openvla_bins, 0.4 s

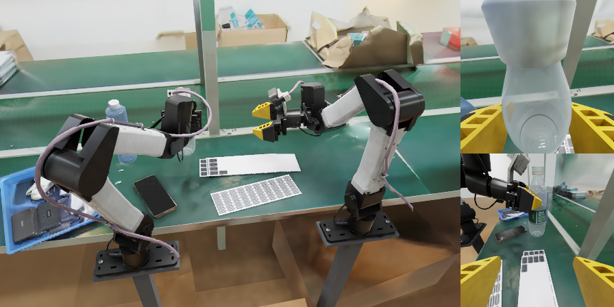R 81 -98 1005, -99 8 10, 3 -64 77, 87. L -145 -117 994, -7 -42 91, 100 -2 7, 60. Camera 754, 0 -77 -64

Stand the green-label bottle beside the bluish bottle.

128 128 128 128 128 128 238 88 132 132 129 83 92 134
